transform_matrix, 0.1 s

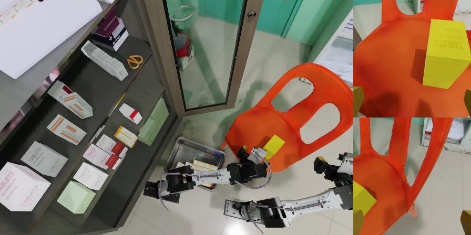R 267 -509 309, 83 -4 -55, -2 -100 4, 94. L 278 -225 161, 79 -34 -51, -40 -92 -1, 93. Camera -34 -8 1257, 36 19 -91, 22 -97 -11
right matrix: 0.551 -0.017 0.834 0.267 0.022 -0.999 -0.036 -0.509 0.834 0.038 -0.551 0.309; gripper: 0.094
left matrix: 0.462 -0.402 0.790 0.278 -0.208 -0.916 -0.343 -0.225 0.862 -0.006 -0.507 0.161; gripper: 0.093

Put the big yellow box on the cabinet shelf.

left matrix: 0.446 -0.477 0.757 0.272 -0.260 -0.878 -0.401 -0.243 0.856 -0.018 -0.516 0.156; gripper: 0.094
